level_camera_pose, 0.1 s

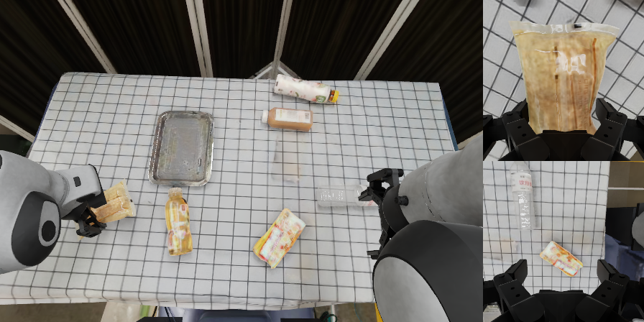R 224 442 58, -2 100 -2, -2 -2 -100, 85. L -368 662 118, 0 100 0, 45 1 -89, 76. Camera 742, 1 93 37, 100 -1 0
R556610264498600498498498400085 L408665280500600500545501411076

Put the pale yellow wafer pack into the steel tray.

L412661284500600499553500415076
